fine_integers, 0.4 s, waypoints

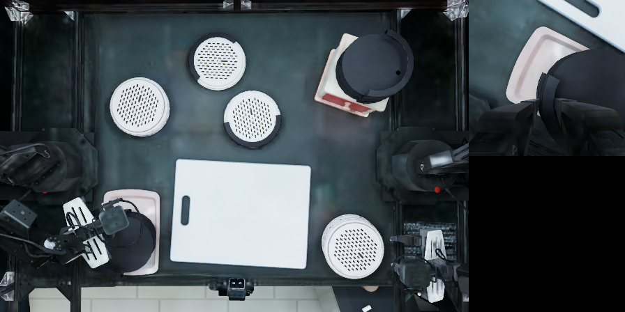R -210 -387 79, 0 41 -91, -100 0 0, 51. L -134 308 89, 8 -20 -98, -90 -44 2, 18. Camera 2 -5 867, 3 1 -100, 0 -100 -1
-21016,-38738,7855,-19883,19965,4272,5144,-13438,30828,8910,25471,-15934,2594,1826

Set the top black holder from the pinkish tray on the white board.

-20949,-38686,7844,-19877,19930,4283,5034,-13159,31052,8761,25544,-15941,2627,0
